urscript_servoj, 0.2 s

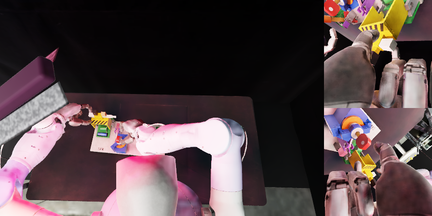R joints 121 -3 -44 100 -26 -29 -25, 396 143 162, -11 45 -89, -99 0 13, 45, tips -55 -62 201, -52 -117 202, -28 -74 101, -8 -76 93, 11 -84 84. L joints 95 -69 -21 81 -76 1 15, 505 315 153, 4 -47 -88, 100 8 0, 39, tips -51 71 196, -49 120 196, -28 79 96, -7 80 91, 12 87 82. Camera 74 -35 1201, 41 -1 -91, -3 -100 0
servoj([2.1049, -0.0532, -0.7661, 1.7453, -0.4543, -0.5044, -0.4392]) # right
rq_move(133) # right
set_thumb([-0.055, -0.062, 0.201]) # right
set_index([-0.052, -0.117, 0.202]) # right
set_middle([-0.028, -0.074, 0.101]) # right
set_ring([-0.008, -0.076, 0.093]) # right
set_little([0.011, -0.084, 0.084]) # right
servoj([1.6593, -1.1965, -0.3722, 1.4082, -1.3254, 0.0220, 0.2578]) # left
rq_move(153) # left
set_thumb([-0.051, 0.071, 0.196]) # left
set_index([-0.049, 0.120, 0.196]) # left
set_middle([-0.028, 0.079, 0.096]) # left
set_ring([-0.007, 0.080, 0.091]) # left
set_little([0.012, 0.087, 0.082]) # left

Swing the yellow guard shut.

rq_move(134) # right
set_index([-0.052, -0.118, 0.202]) # right
servoj([1.5951, -1.3099, -0.3801, 1.5514, -1.2955, -0.1862, 0.1543]) # left
rq_move(129) # left
set_thumb([-0.053, 0.068, 0.197]) # left
set_index([-0.050, 0.124, 0.197]) # left
